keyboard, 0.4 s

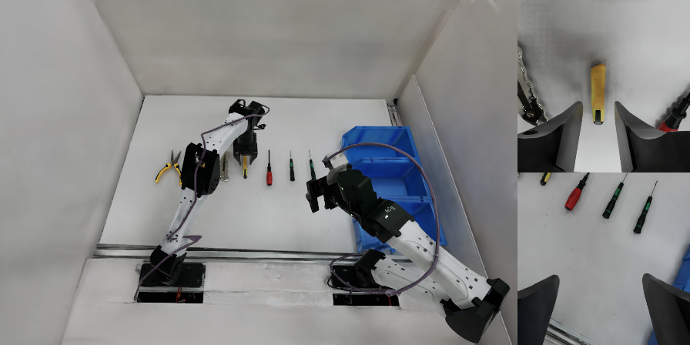R 191 770 382, -37 55 75, 90 0 44, 89. L -47 944 593, -5 99 9, 100 4 7, 36. Camera 972, 1 87 50, 100 -1 0

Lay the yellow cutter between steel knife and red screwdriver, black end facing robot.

L> a19 r40 s35 i8 e1 j1 z10
